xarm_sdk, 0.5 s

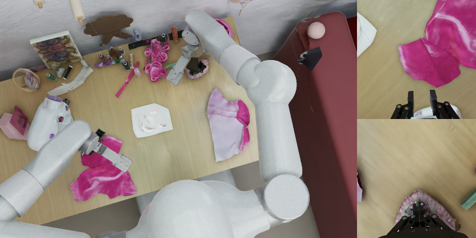R 470 -158 36, -28 11 -95, 73 66 -14, 0. L 313 228 125, 0 0 -100, -66 75 0, 24. Camera 149 -8 1484, 12 -3 -99, -30 -95 0
right.set_servo_cartesian([469.9, -158.4, 36.0, -171.7, -15.8, 129.9])
right.set_gripper_position(0)
left.set_servo_cartesian([313.4, 227.8, 125.1, -179.9, 0.1, -138.9])
left.set_gripper_position(293)

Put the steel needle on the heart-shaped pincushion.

right.set_servo_cartesian([470.5, -158.2, 54.5, -171.8, -15.7, 129.9])
right.set_gripper_position(255)
left.set_servo_cartesian([313.4, 227.9, 125.1, -179.9, 0.1, -138.9])
left.set_gripper_position(294)
